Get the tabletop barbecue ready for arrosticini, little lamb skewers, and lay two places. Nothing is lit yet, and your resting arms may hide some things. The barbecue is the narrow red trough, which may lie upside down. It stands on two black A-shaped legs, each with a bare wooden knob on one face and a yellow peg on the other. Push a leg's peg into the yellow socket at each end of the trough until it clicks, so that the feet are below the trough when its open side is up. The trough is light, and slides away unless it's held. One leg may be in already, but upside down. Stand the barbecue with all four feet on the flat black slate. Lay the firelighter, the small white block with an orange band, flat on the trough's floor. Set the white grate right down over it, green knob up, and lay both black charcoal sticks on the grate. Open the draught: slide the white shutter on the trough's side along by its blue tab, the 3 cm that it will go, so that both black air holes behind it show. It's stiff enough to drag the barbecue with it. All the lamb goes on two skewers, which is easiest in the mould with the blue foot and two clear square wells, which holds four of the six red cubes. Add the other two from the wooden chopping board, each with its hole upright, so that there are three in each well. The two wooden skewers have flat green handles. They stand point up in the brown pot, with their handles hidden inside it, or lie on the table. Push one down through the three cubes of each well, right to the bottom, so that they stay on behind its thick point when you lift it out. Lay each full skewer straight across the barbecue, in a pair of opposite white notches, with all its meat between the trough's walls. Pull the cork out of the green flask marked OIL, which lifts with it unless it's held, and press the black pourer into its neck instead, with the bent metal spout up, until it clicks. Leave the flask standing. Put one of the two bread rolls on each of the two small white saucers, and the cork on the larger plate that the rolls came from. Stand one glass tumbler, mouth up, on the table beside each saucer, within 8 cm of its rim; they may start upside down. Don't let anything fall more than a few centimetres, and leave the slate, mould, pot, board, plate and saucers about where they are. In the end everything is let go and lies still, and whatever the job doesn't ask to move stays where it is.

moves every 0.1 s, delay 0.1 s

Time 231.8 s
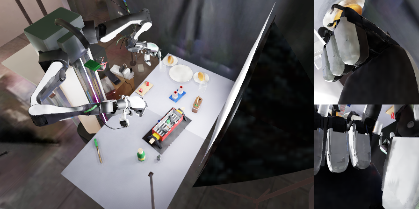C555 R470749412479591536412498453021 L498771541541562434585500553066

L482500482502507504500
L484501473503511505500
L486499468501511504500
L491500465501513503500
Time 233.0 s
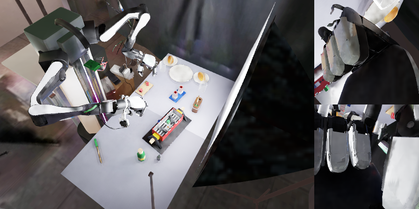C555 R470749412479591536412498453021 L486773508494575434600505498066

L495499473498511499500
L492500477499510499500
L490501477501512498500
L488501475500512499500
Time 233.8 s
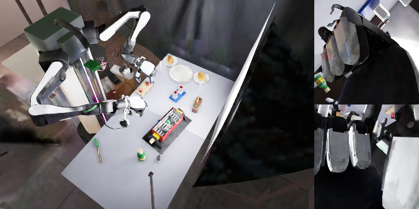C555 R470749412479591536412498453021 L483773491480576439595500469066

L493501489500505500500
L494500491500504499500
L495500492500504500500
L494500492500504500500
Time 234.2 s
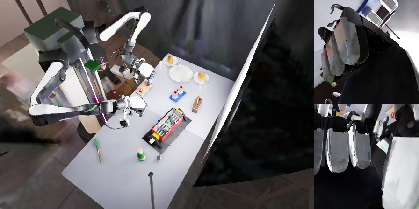C555 R470749412479591536412498453021 L481773488476577441593500462066

L496500492500504499500
L496500493
L497500496
L498500498
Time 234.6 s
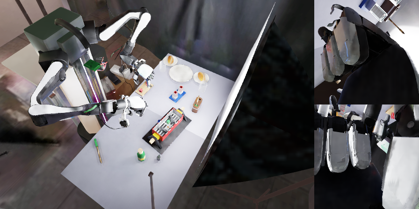C555 R470749412479591536412498453021 L480773485475577442591499459066

hold
hold
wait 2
L499505496500501500476
L499511493500501500476
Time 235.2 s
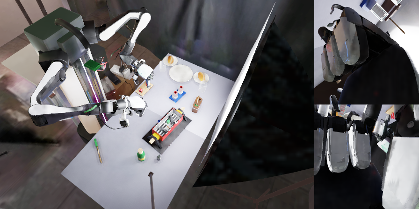C555 R470749412479591536412498453021 L479773485474577442591499458065

L497513491499501500484
L497512491499501500495
L497510493
L498506496
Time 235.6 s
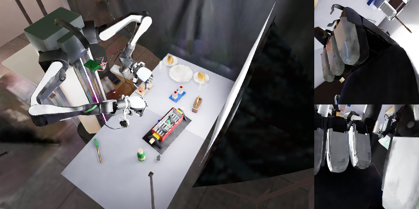C555 R470749412479591536412498453021 L477777482472577442590499456047

L499505497
L499505496
L499506495
L498507495
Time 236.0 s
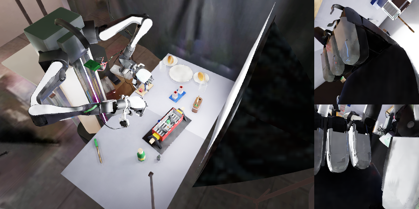C555 R470749412479591536412498453021 L476779480472577442590499456047

L499506496
L499503498
hold
hold
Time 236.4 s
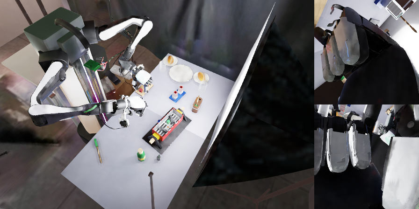C555 R470749412479591536412498453021 L475781479472576442590500456047

hold
L501501500500501500460
L501501500500501500460
L502500501501500500470
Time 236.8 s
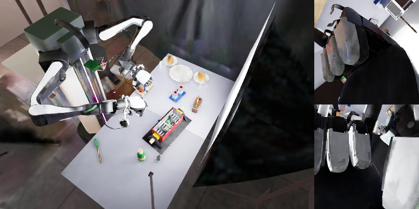C555 R470749412479591536412498453021 L476781479472577442590499456026

L501500500500500500486
L500500500500500500486
L499500500500500500486
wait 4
L500485500
L499469501
L512465504502508501490
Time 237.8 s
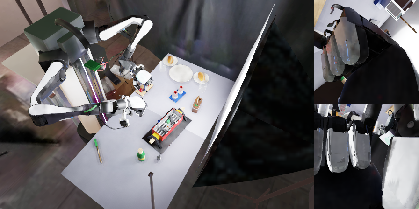C555 R470749412479591536412498453021 L475779479472577442590500456019

L525468506503516502490
L538473513505516500490
L545475517507513497490
L544477516506512497490
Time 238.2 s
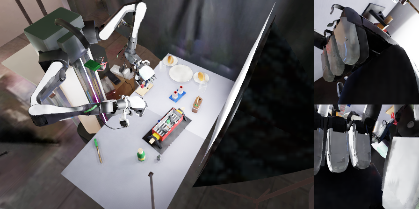C555 R470749412479591536412498453021 L481768480457576451580506440019

L541478515506511497490
L541480516507511497490
L540480514506510498490
L531487512505506497490
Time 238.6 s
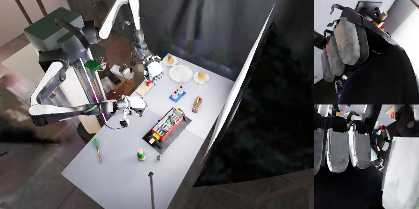C555 R470749412479591536412498453021 L494760483450578462569510428019

L531489511506505495490
L533489509508506495490
L533489508507506495490
L536491504508504494490
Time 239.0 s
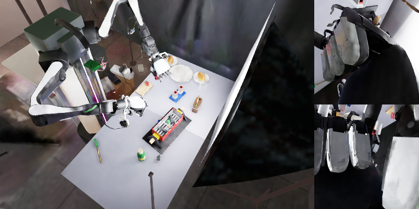C555 R470749412479591536412498453021 L506756487450583473563513424019

L541494504511503490490
L537495499509501492490
L535493495510500491490
L536492494513500488490
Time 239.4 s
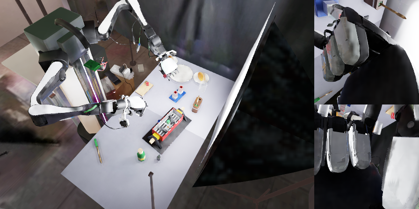C555 R470749412479591536412498453021 L519753488458589484562515423019

L527493494510501490490
L519494489508500489490
L517495486509498486490
L520497487513500482490
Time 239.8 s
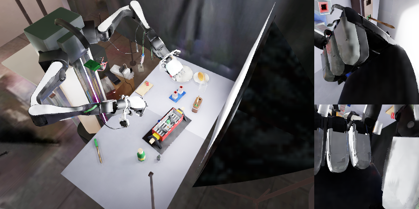C555 R470749412479591536412498453021 L531750487473596497568517428019

L517499484513500482490
L514502483511499482490
L512504485510499481490
L513505488510499481490
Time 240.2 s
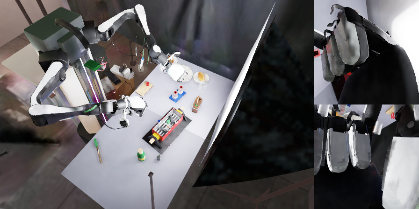C555 R470749412479591536412498453021 L539749482497599510574509433018

L513506489509499481490
L512507489508499481490
L511508490508499481490
L509509491507499481490
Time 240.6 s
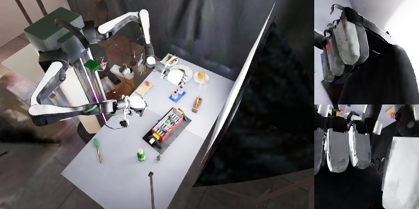C555 R470749412479591536412498453021 L544751479522595521577496436018

L507510491506499481490
L505511493506499481490
L504511494505499481490
L501512495503500488490
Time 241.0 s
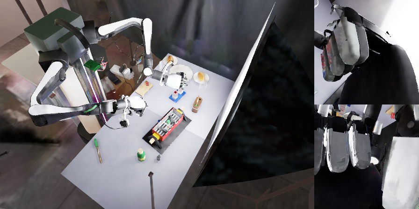C555 R470749412479591536412498453021 L547753477546584529575481437018

L499512495502500495490
L498510497
L500508499
L500508500500500498490
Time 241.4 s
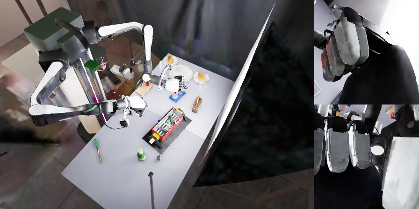C555 R470749412479591536412498453021 L547758476552580531574477436018

L500506500
L499503499
L500501498
L500501500
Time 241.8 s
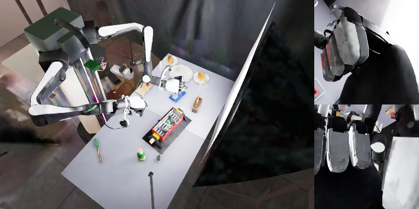C555 R470749412479591536412498453021 L547759476553579531573476437018

L500500500
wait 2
L498502499
L496504498499500500490
L494506497
L494506497499500499490
L496507498
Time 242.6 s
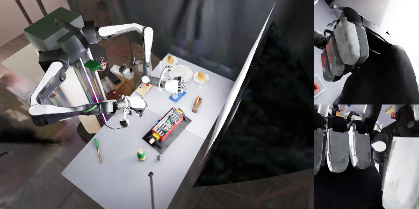C555 R470749412479591536412498453021 L546760476553579531573475437018

L498507499
L500505500
L501502502503500500490
L500501504506501499490
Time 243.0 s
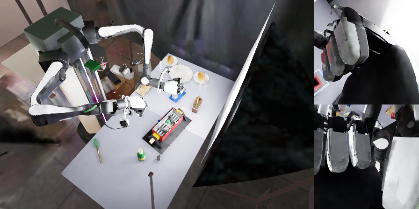C555 R470749412479591536412498453021 L545762475554579530573474437018

L500503503510501499490
L499504502513501500490
L499504499507501500490
L499503499
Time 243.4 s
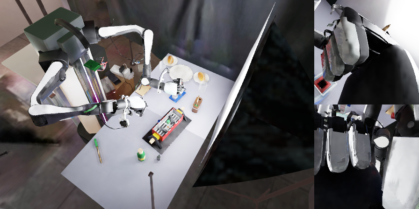C555 R470749412479591536412498453021 L545763476556573540572482433018

hold
hold
hold
L500501500500500501531
L500501500501500501531
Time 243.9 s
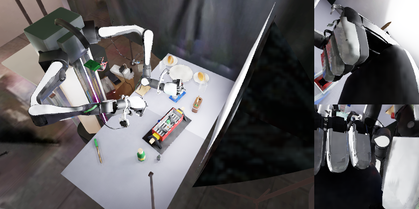C555 R470749412479591536412498453021 L545763476556573540572482432019

L500500500500500500523
L500500500500500500515
L500499500500500500510
L500500500500500500507
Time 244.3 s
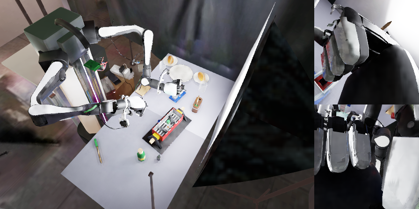C555 R470749412479591536412498453021 L545763476556573540572483432037

L500500500500500500505
L500500500500500500505
L500500500500500500505
L500500500500500500505
hold
L500484500
L501468500
L500469500499502504500
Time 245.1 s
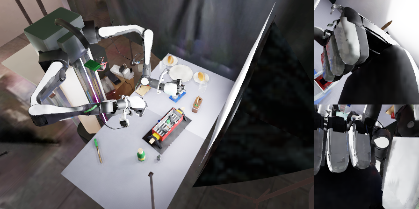C555 R470749412479591536412498453021 L545763476555573541572484432039

L500477502500504507500
L495490503502507513500
L491498502502509516500
L488501502502510517500
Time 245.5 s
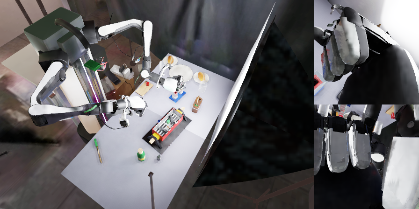C555 R470749412479591536412498453021 L543754475549579538568493427039

L487500502502511516500
L485500502502511516500
L484500503502511516500
L484501503501511516500
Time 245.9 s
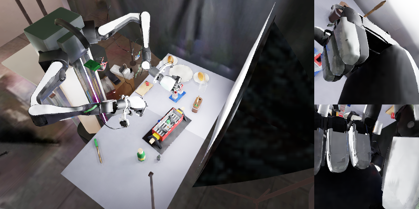C555 R470749412479591536412498453021 L538755475535587534555510417039

L483501504501511516500
L483502505500511516500
L482504505499511516500
L483505508500512515500
